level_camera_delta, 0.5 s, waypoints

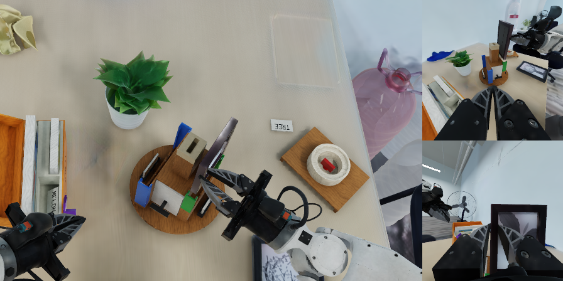R 168 911 411, -85 -18 49, 51 -11 85, 15. L -56 939 319, 66 50 56, 65 0 -76, 0. Camera 1170, 17 87 47, 98 -19 0

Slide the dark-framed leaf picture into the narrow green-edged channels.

R497516495499499500485 L500500500
